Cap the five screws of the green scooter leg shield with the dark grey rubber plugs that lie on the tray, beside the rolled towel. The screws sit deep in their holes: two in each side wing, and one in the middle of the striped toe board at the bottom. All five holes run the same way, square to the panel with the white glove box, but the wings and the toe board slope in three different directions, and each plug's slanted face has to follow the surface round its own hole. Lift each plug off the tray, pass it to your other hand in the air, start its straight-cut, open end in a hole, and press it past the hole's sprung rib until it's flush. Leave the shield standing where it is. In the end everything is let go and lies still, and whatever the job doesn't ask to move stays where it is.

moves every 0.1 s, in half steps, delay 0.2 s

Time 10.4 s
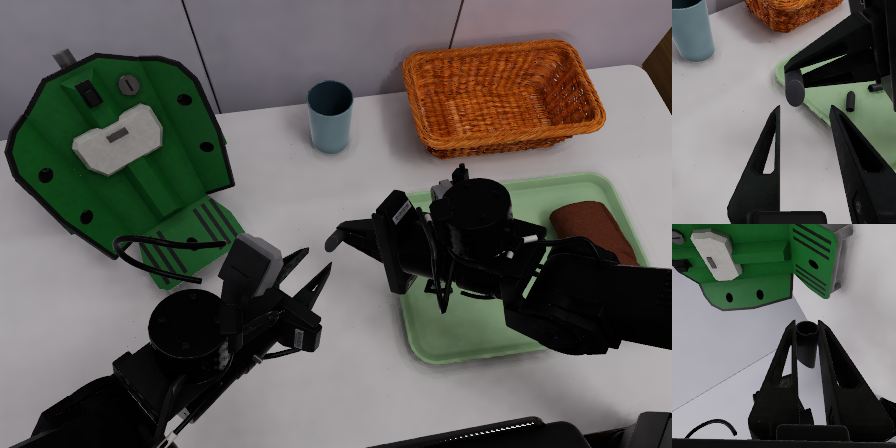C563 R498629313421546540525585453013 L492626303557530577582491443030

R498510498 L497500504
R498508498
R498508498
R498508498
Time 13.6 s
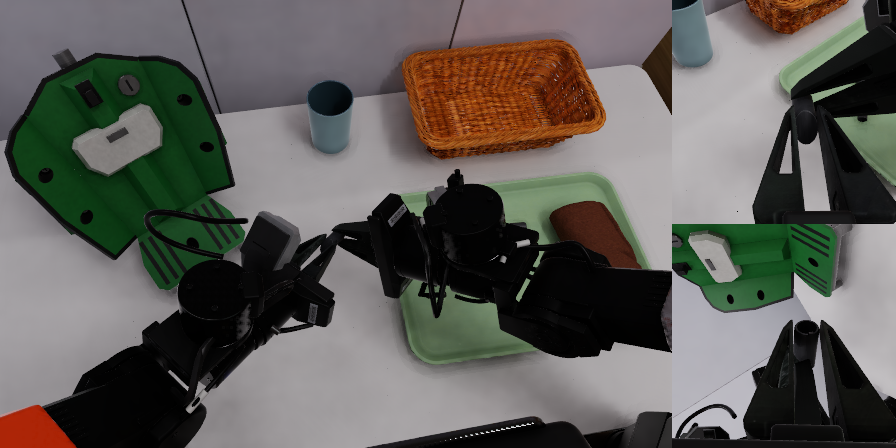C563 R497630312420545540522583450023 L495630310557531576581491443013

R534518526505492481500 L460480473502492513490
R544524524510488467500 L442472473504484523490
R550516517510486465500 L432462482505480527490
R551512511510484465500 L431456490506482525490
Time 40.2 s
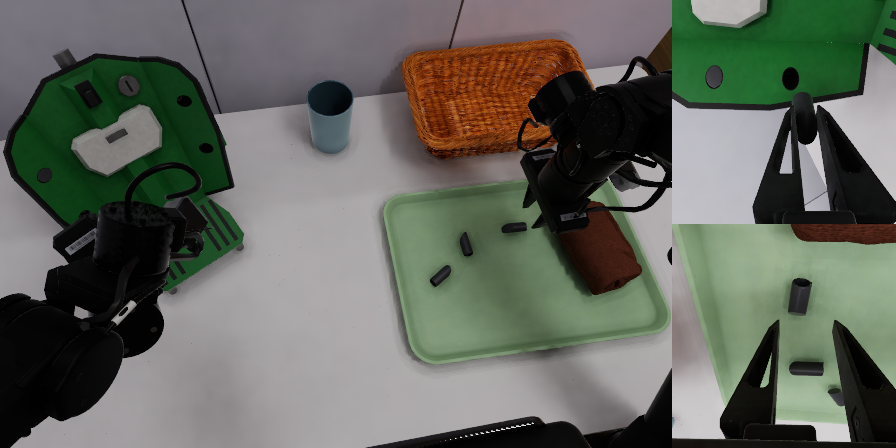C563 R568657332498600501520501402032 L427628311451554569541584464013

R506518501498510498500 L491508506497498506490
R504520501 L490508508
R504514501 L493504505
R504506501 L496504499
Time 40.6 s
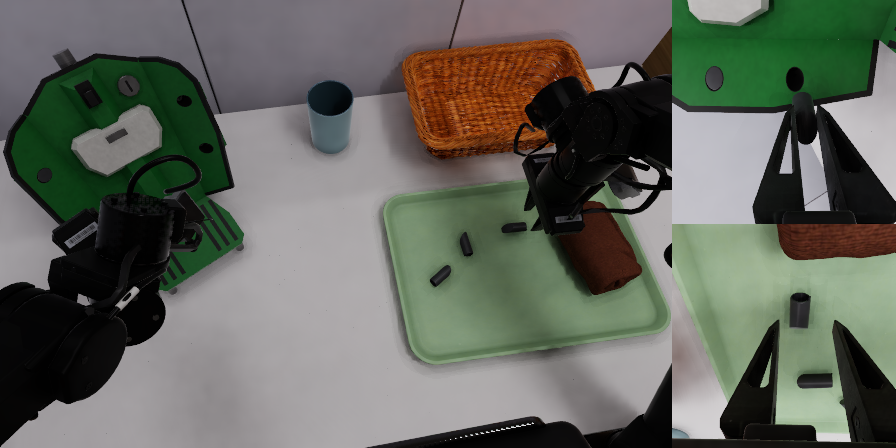C563 R569659332500600500512500401032 L425629313448553567539584463013

R504502501
hold
hold
R504502501
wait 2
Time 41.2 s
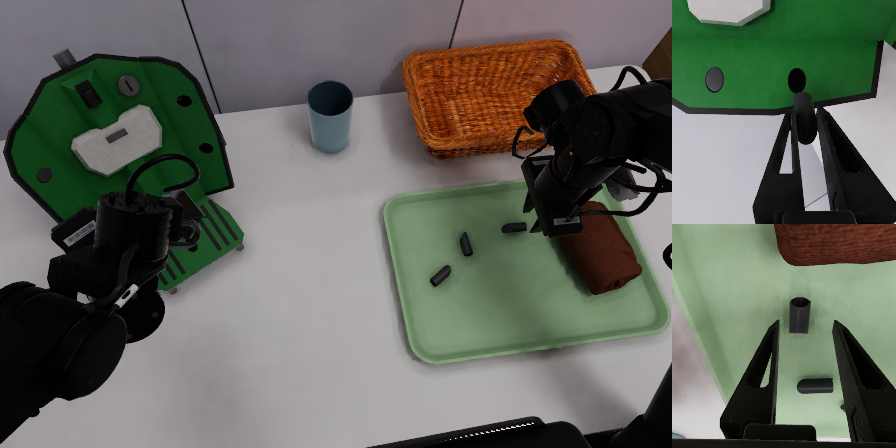C563 R569660332500600500512500401032 L424630313448553567539584463013

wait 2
L495502503
L491506506
L490508508
L490510510
L490510510498500500490
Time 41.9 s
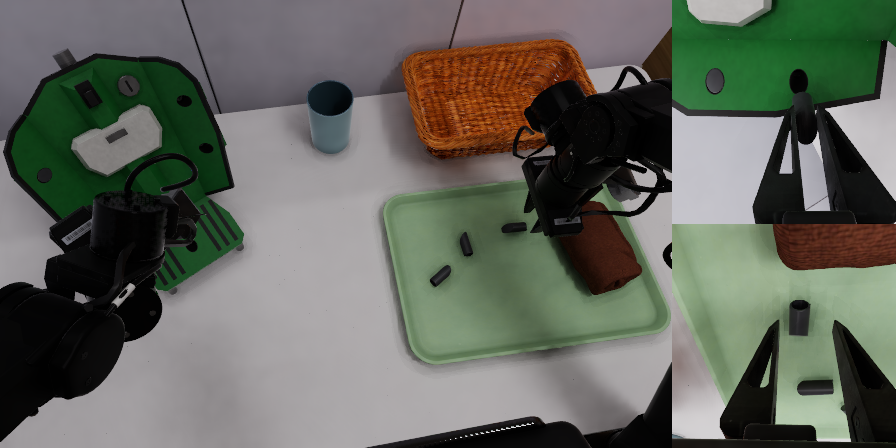C563 R569661332500600500511500401032 L423630314448553567539585463013

L488510508
L490510508
L490510510
L490512510
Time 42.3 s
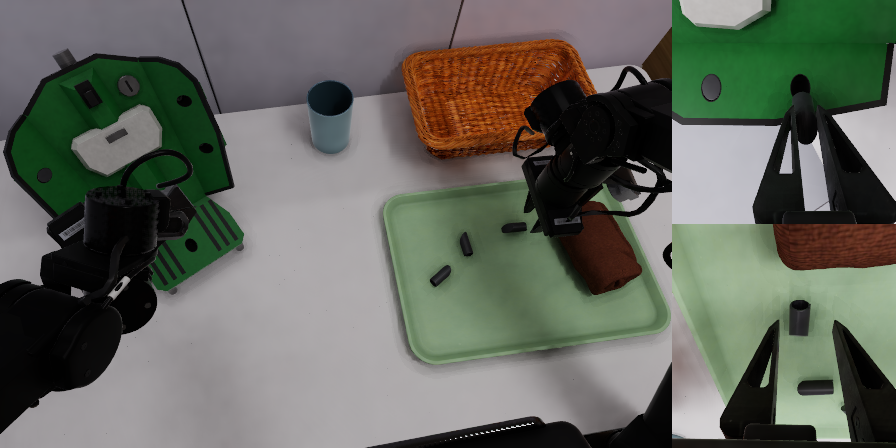C563 R569661332500600500511500401032 L421631316448553567539584463013

L490512508
L490512508
L488510508
L488510508
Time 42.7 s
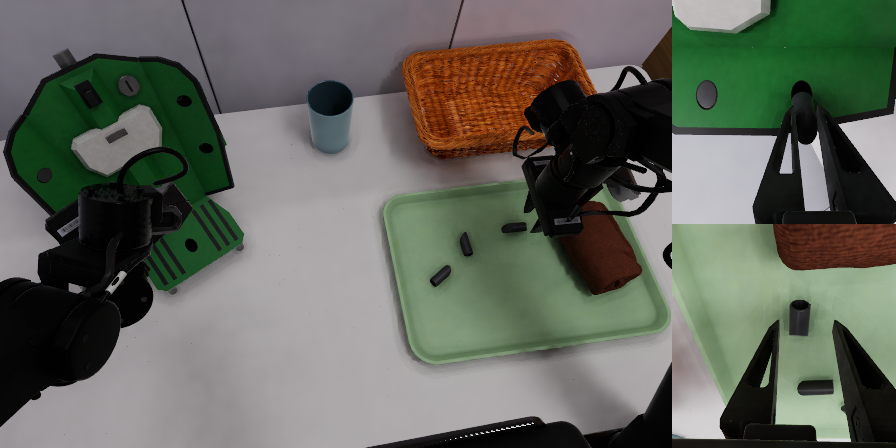C563 R569661332500600500511500401032 L420633317448553567539584463013

L489510506
L490510508
L492510511
L494508509
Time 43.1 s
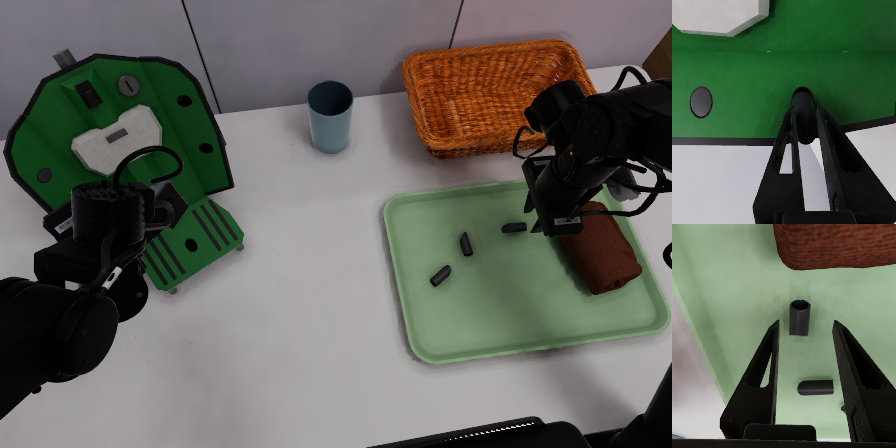C563 R569661332500600500511500401032 L418634319448553567539584463013

L495508507
L497504504
hold
hold
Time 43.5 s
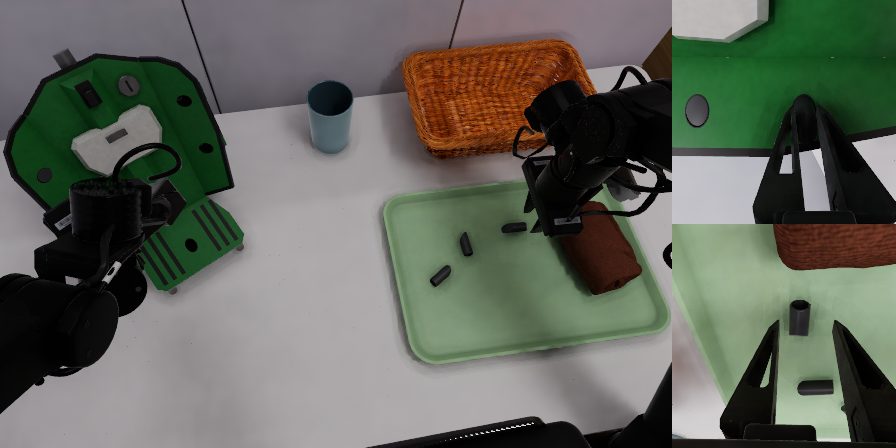C563 R569661332500600500511500401032 L417636320448553567539584463013

hold
R497512504 L500500500498500500514
R495524505 L502500500498500500510
R497532504 L505496495498500500507
R498534500 L510490490
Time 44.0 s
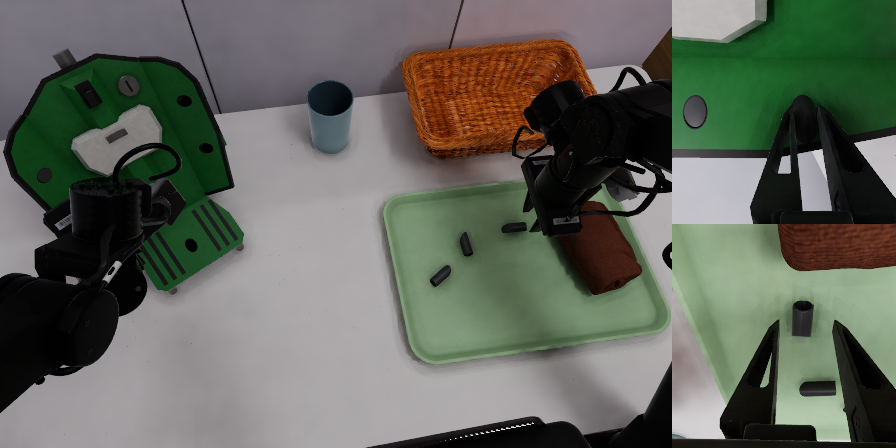C563 R569661333500600500511500401032 L417636320448553566539584463015

R498524498498500500493 L513486486
R501518496498500500493 L517480487
R500508498498500500478 L512484492502502498495
R500504500500500500481 L509488496502502498495
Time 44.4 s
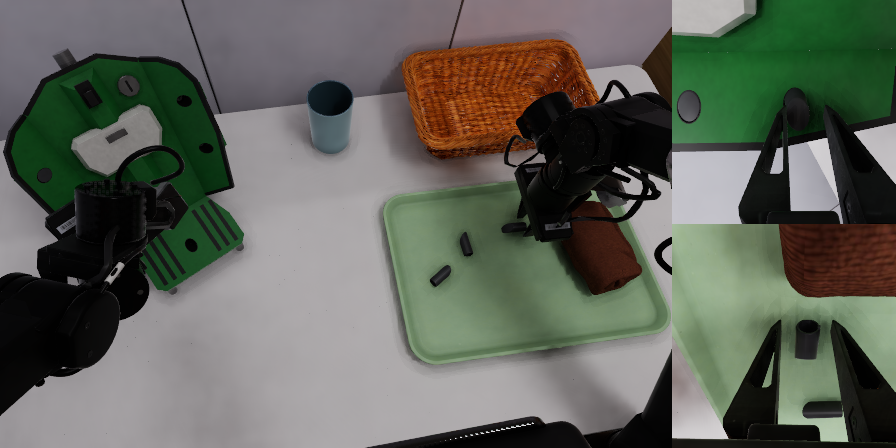C563 R569667333500600500511500401028 L418636318447555565539583460023

R500502500500500500490 L499498504502500500480
R500500500500500500495 L494504509502500500482
R500496500500500500495 L494506513502500500493
R500492500500500500495 L490512510
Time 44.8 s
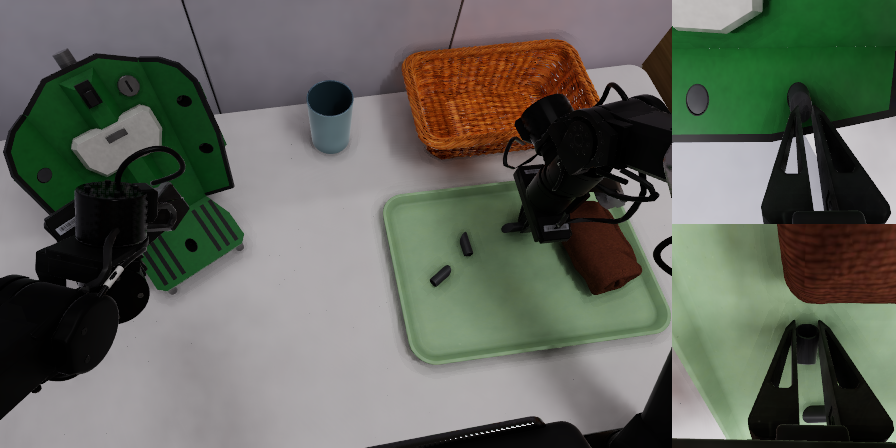C563 R569668333500600500511500401013 L418635318448555565539584461008

R500482500 L492512509
R498476500 L493510507
R498476502 L491510504
R498478502 L489510502
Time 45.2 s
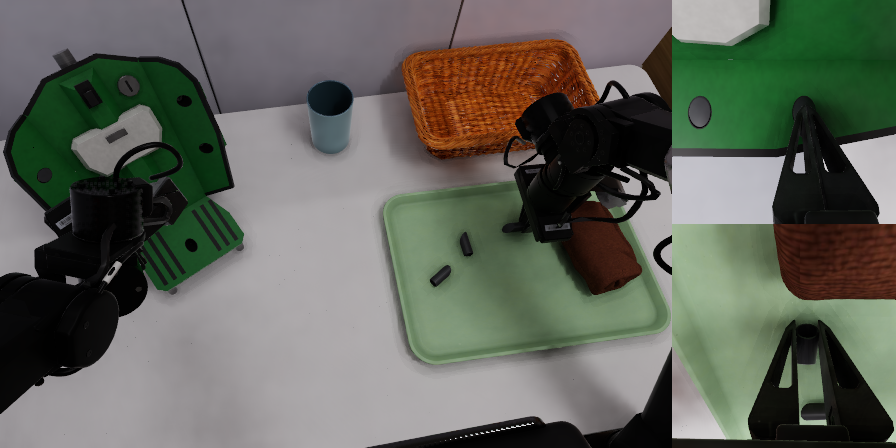C563 R569667333500600499511499401013 L417635321449553567539584463000

R498478502 L492510501
R498476502 L492508501
R498476502 L491508503
R498480502 L492508501
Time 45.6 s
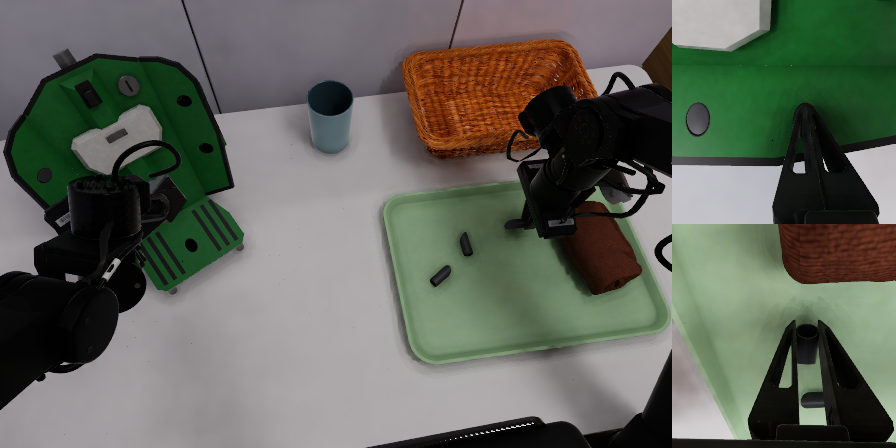C563 R569664333500600498511498401013 L417636322449553567539584463000

R498486502 L492506499
R498492500 L494504497
R498494500 L494504497
R498494500 L494504497
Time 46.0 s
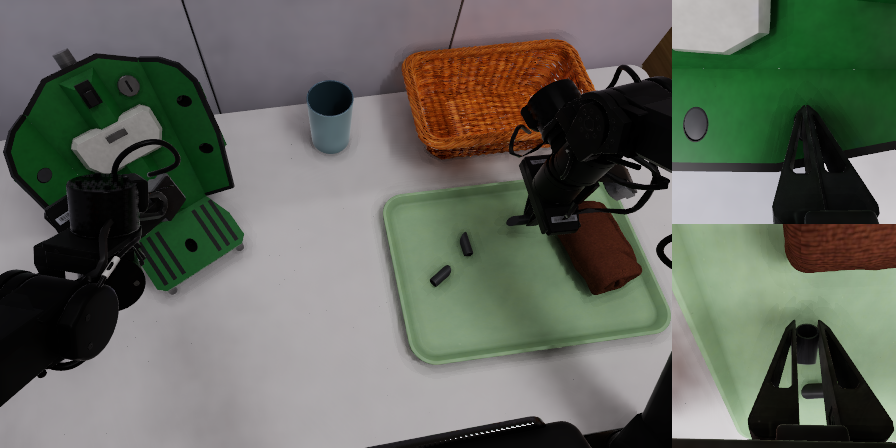C563 R569662333500600499511499401013 L416637322449553567539584463000

R498494500 L494504497
R498494500 L494504497
R498496500 L496502497
L496502497
L496502497
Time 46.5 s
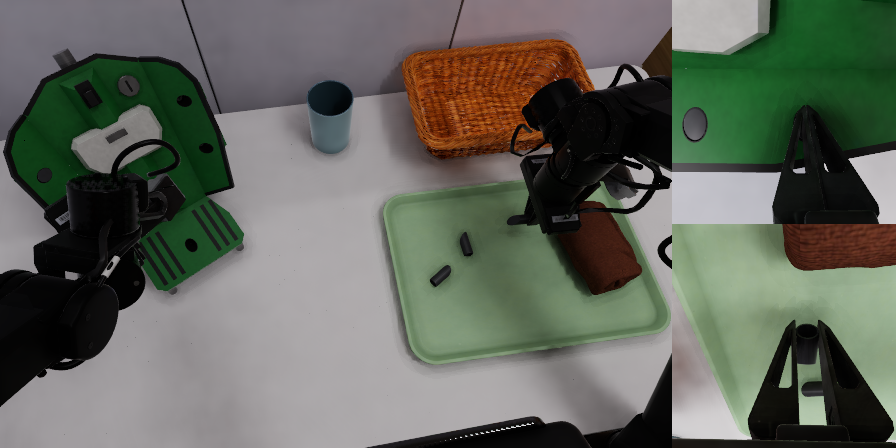C563 R569661333500600499511499401013 L416637322449553567539584463000

L496502497
L496502497
L496502497
L496504499
L496504499
L496504499
L496504499
L496504499
L496504499
L496504499
L496504499
L496504499
L496504499
R494488499500496502490 L504496491500500498500
R489474496501492506490 L512488480501502496500
R467464492502488511490 L536482470504510489529
R450458487504488513490 L559474468509520481529
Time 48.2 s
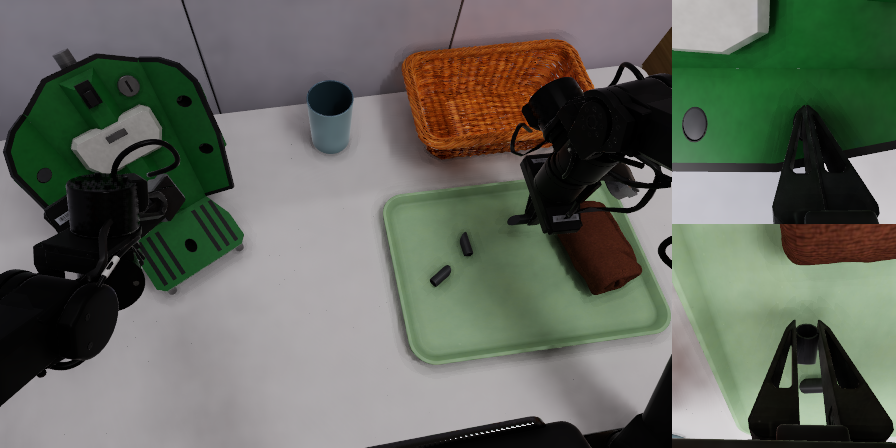C563 R568660333500600499512499401013 L416637322449554567539584462000

R436460484505486515490 L580468474516528477521
R436464482505486515490 L585462479519528475505
R434468480503486515490 L587468481519528473500
R433470480503486515490 L589468481517528473500
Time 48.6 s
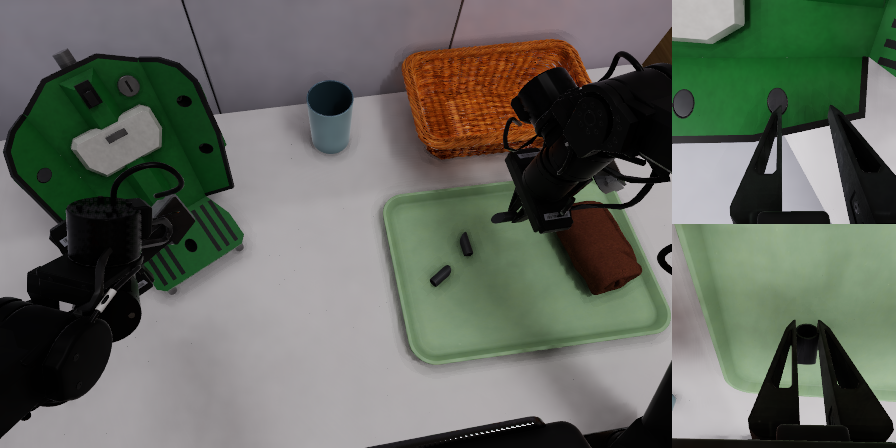C563 R560653331492600500520502402013 L422636316458557570543581460028

R432474482505486515490 L589472481517528473500
R432476482505486515490 L591470482517530473500
R432476482505486517490 L591474482515530472500
R430476483507486518490 L591472482515528472500
